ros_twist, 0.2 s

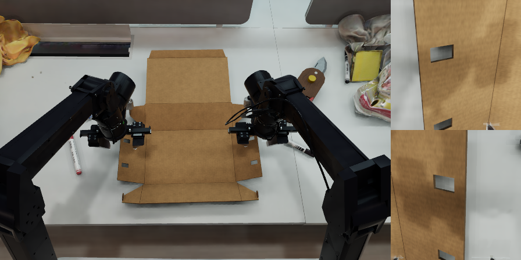R 361 -173 81, -1 1 -100, 4 -100 -1, 55. L 344 184 81, -1 0 -100, 5 -100 0, 56. Camera -2 -2 848, 46 -1 -89, 1 -100 1

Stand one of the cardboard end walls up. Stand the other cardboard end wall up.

right_twist: {linear: {x: -0.011, y: 0.003, z: -0.149}, angular: {x: 0.00, y: 0.01, z: 0.00}}
right_gripper: {position: 0.056}
left_twist: {linear: {x: -0.006, y: -0.001, z: -0.147}, angular: {x: -0.01, y: 0.00, z: -0.01}}
left_gripper: {position: 0.056}
